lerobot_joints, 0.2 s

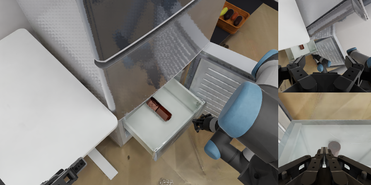R joints -266 33 91 -218 -54 96, 293 -478 -462, 58 -1 -81, 2 100 0, 2. L joints -195 -65 151 -214 -140 -18, 356 98 219, 18 -84 -51, -36 -54 76, 85. Camera 187 59 757, 33 -33 -89, -71 -71 0
{"right_j1.pos": -266.4, "right_j2.pos": 33.1, "right_j3.pos": 91.0, "right_j4.pos": -217.6, "right_j5.pos": -54.4, "right_j6.pos": 95.8, "right_grip.pos": 2, "left_j1.pos": -195.0, "left_j2.pos": -65.4, "left_j3.pos": 151.0, "left_j4.pos": -213.5, "left_j5.pos": -139.9, "left_j6.pos": -17.7, "left_grip.pos": 100}

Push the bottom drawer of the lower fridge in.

{"right_j1.pos": -262.3, "right_j2.pos": 33.8, "right_j3.pos": 87.9, "right_j4.pos": -218.4, "right_j5.pos": -52.7, "right_j6.pos": 101.1, "right_grip.pos": 2, "left_j1.pos": -195.0, "left_j2.pos": -65.4, "left_j3.pos": 151.0, "left_j4.pos": -213.5, "left_j5.pos": -139.9, "left_j6.pos": -17.7, "left_grip.pos": 100}
